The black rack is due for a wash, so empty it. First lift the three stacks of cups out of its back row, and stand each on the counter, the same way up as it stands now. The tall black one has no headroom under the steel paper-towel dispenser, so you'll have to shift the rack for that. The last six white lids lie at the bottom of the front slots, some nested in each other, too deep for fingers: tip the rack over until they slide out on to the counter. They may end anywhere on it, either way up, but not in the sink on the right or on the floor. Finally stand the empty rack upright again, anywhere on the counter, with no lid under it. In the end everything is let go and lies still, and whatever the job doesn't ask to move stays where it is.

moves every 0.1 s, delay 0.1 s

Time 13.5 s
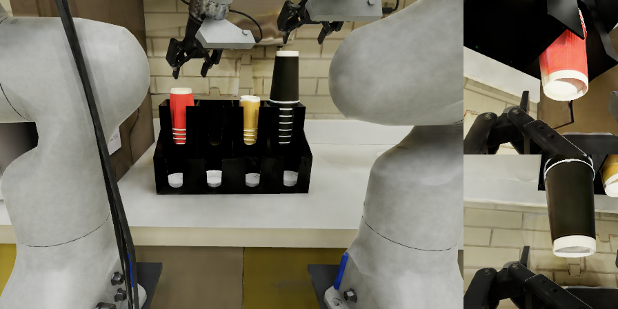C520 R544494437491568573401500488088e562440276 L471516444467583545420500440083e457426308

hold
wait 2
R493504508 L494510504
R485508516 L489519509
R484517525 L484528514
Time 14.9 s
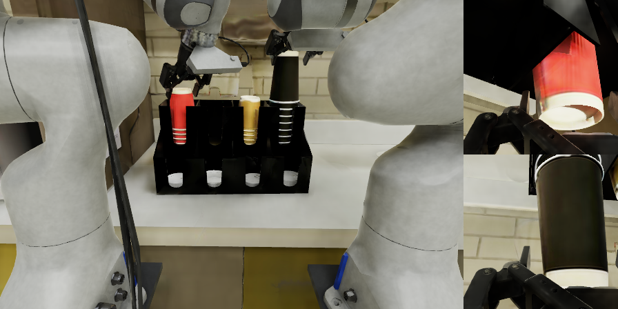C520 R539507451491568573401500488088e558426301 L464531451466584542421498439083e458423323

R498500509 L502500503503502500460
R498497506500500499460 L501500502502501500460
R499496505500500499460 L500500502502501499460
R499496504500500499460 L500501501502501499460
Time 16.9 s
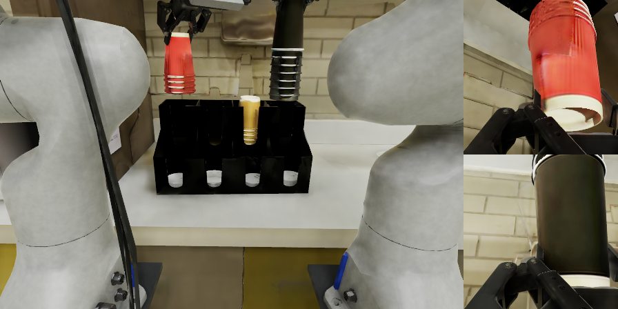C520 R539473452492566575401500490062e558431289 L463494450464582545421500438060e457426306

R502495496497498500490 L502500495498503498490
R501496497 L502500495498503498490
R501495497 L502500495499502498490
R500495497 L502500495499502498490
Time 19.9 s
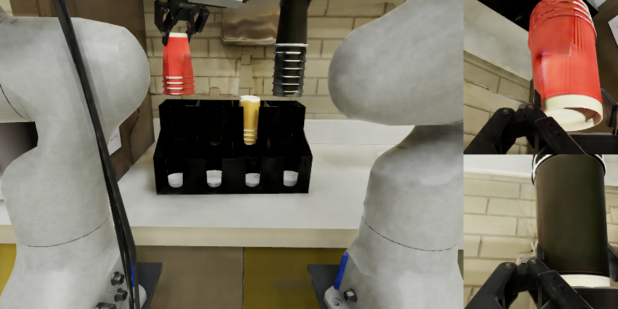C520 R545471452492568573401499490062e560432289 L461495445464584541424499435060e456428302

R582501501501509499490 L464497453502473501490
R584502501501510499490 L461497451503471501490
R581507502500510498490 L461498450504471502490
R579511505500510498490 L461498450504470502490
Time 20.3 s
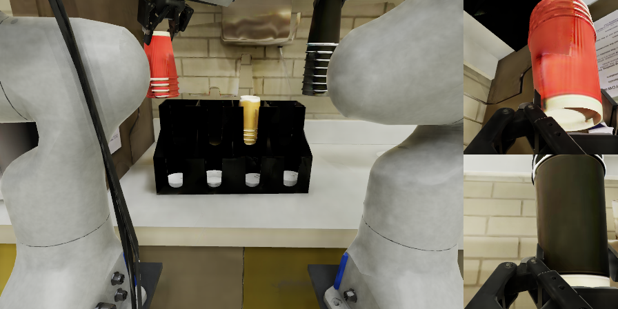C520 R569471452498568573400498499062e561431289 L451495431455585529443498418060e458432294

R567527515500511498490 L462502450503470502490
R557542525501512498490 L462506450503470502490
R541557536501513498490 L464522454503471503490
R530570541501513498490 L466536456503473503490
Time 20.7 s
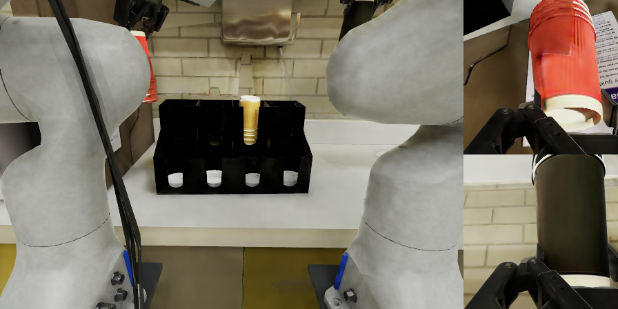C520 R587479455506569572400498509062e560429296 L440497415449585515468498405060e462437286

R521576540501513498490 L473553466503478503490
R516578539501512498490 L478564475503483504490
R512579532502510499490 L485571487504489504490
R509580525502508500490 L490574497504493503490
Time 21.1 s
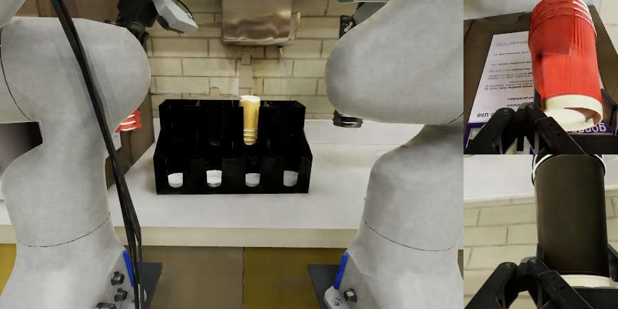C520 R593502465515569570402501520062e559423316 L433515405446584505486497401060e465440284

R506572517502506500490 L494575502504496503490
R504564510503504501490 L497576506503498502490
R501551506503502501490 L499568508503498502490
R500542503504502501490 L501560508
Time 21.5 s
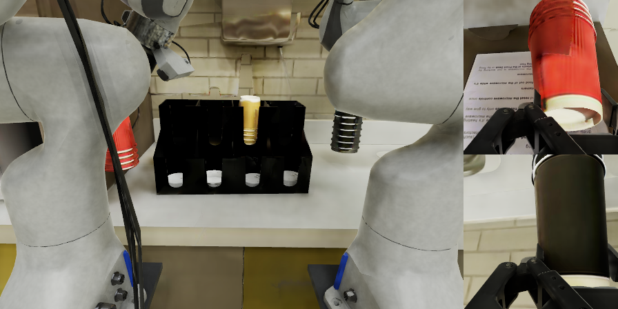C520 R595522468518570569403502523062e559422334 L431537403445583505488499401060e468438289

R499531502504502501490 L502548509
R500524501503501501490 L503540510
R501518500503501500490 L503531511
R502513499503501500490 L502525511
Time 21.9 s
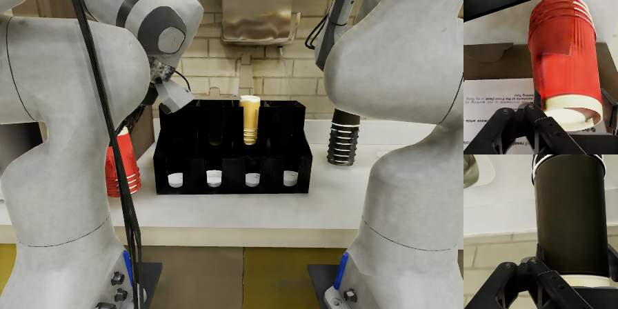C520 R594531469517570569403500523062e562423343 L431550403445583504490499400060e470433298

R501507499503501500490 L503520511
R501504498503501500490 L503516510
R500504497502501500526 L503511510e497491522
R500504497502501500526 L503507510e496493517
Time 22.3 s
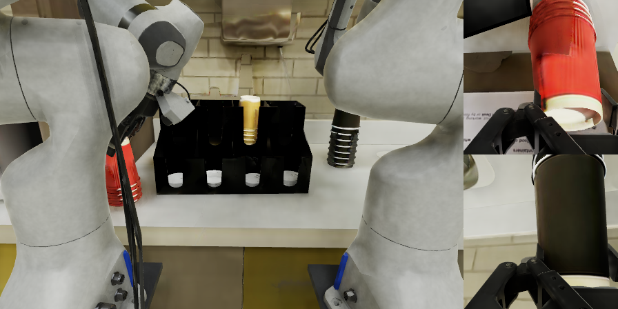C520 R595532469517570570403500523062e562424345 L431554403445583504491498400060e471431304

R500504497502501500526 L504505509502501501528
R501503497502501500519 L504505509502501500528
R499494488503501500510 L505505509502501499528
R497486479 L505505509502501499527
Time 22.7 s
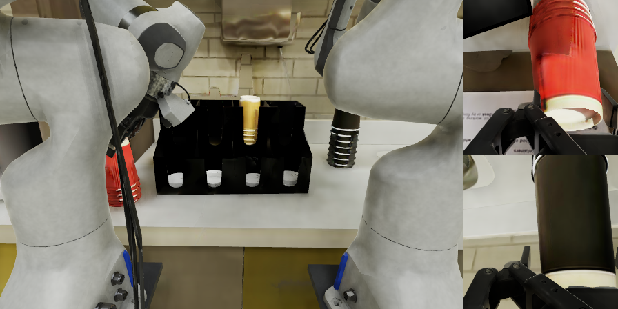C520 R594532469517569570403500524087e562424344 L431554403444583504490499400065e471431304

R493475468 L512492508502501500519
R491466459 L520479508502501500510
R481465454499498501500 L528464506
R469467453497494501500 L533451505
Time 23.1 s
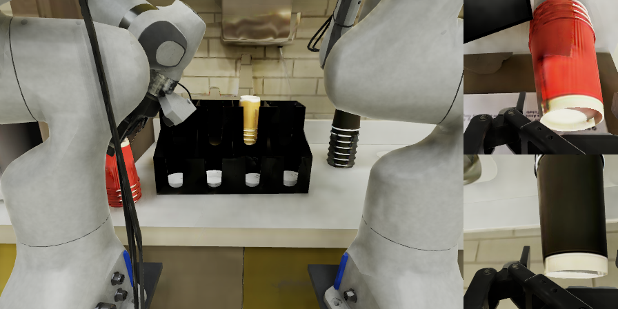C520 R594527465517568572403501522088e561423337 L433553403445583504491498400088e470431303

R454473456494487502495 L529437501502502501500
R445478459493483503495 L522427498502502501500
R438483462492480503494 L515419493502506501500
R435486464492477502500 L510415489502510500500
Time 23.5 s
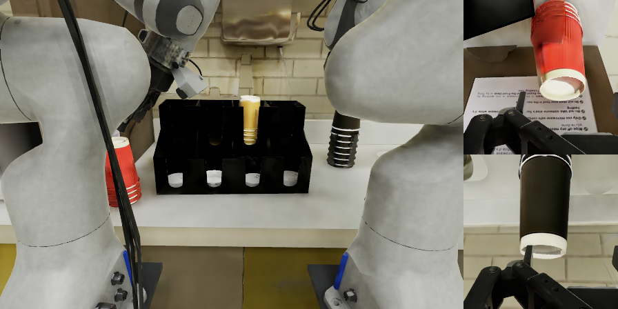C520 R580518455507572569400502508082e563423315 L440535402445583504490498400088e464437288

R432490467492475501500 L508423486501518499500
R430492469493474501500 L508432484500523498500
R428497473493475501500 L507445484500527498500
R426501477493475500500 L506454485500528499500
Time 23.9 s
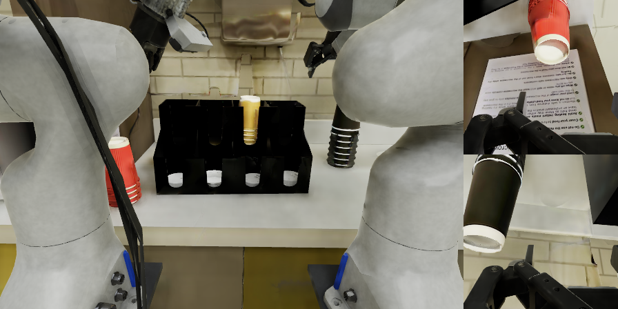C520 R563515449492577564401502485080e572427303 L443517398448585511475497403088e457446274

R425507482494476500500 L504462486500529499500
R425510487494477500500 L501467487500529500500
R427513492495478500500 L498471487500528501500
R429514496495479499500 L497473488501528501500
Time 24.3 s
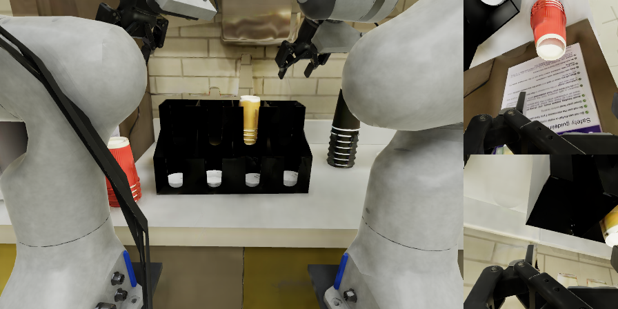C520 R537516444476580555409501459080e580428305 L446505393459588524445497417088e443458262

R441514500495482499500 L497474488501528501500
R452513503495486499500 L497474489501528501500
R472510504496491499500 L496474489501528501500
R487506504497496499500 L496474489502528501500
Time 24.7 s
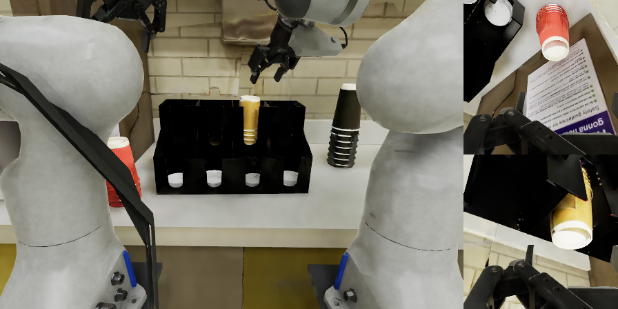C520 R520519444468582548417500444080e582427313 L447499389471590533423498437088e430469257

R497504503 L496473489502527501500
R500502502 L497472489502527501500
R501502501 L497471488501527501500e454525506
R500502500 L496469489501526501500e455520510
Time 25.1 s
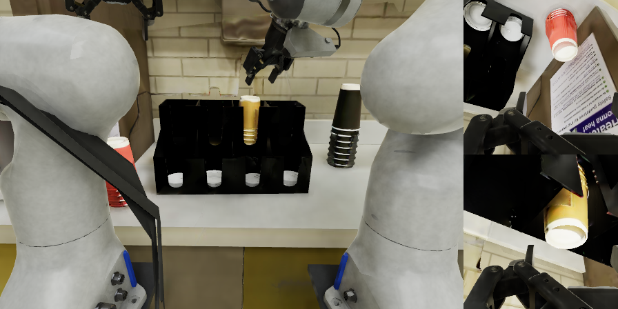C520 R519519445468582547418501443080e581426316 L449494385485591539407500462088e418477257

R500502500 L496471491501522501500
R500502500 L495474493501518501500
R500502500 L493480497502510502500
R500503500 L491485500502504503500
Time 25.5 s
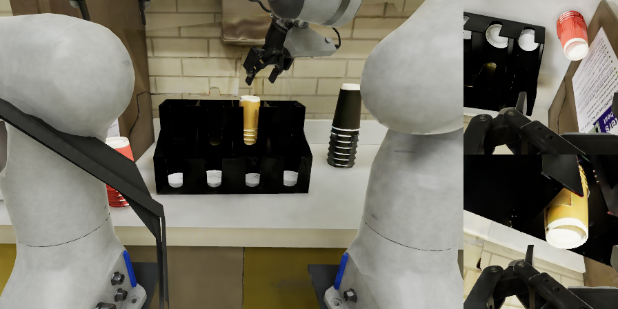C520 R519519445468582547418501443080e581426316 L450490382496592540402503483088e409482259

R500502500 L490488502502500504500
L489489503502498504500
L489489503502497504500
L489489503502497504500
